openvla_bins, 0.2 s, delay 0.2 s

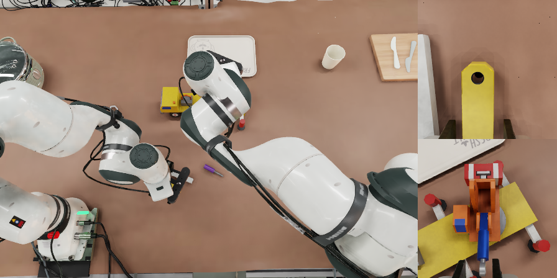R 28 -141 941, 15 4 99, 89 43 -15, 28. L -164 169 1029, 1 37 93, -42 85 -33, 48. Camera 1033, -1 -35 -94

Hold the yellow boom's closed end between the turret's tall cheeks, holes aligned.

128 128 128 128 128 128 79 128 128 128 128 128 128 0
